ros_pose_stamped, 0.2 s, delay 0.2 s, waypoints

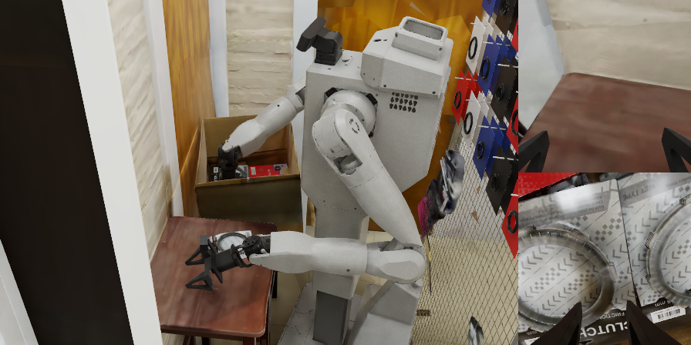R 500 -118 -98, 0 0 -100, -8 100 0, 35. L 339 494 89, 82 44 -36, 48 -88 0, 89. Camera -284 1474 1233, 31 -76 -56, -93 -38 0
right_pose: {position: {x: 0.4998, y: -0.1177, z: -0.0976}, orientation: {x: -0.040, y: 0.999, z: 0.001, w: 0.001}}
right_gripper: {position: 0.0351}
left_pose: {position: {x: 0.3393, y: 0.4938, z: 0.0888}, orientation: {x: -0.801, y: -0.202, z: -0.546, w: 0.140}}
left_gripper: {position: 0.0891}

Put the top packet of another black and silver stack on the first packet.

right_pose: {position: {x: 0.4983, y: -0.1140, z: -0.1048}, orientation: {x: -0.039, y: 0.999, z: 0.000, w: 0.001}}
right_gripper: {position: 0.0364}
left_pose: {position: {x: 0.3389, y: 0.4945, z: 0.0888}, orientation: {x: -0.800, y: -0.201, z: -0.548, w: 0.138}}
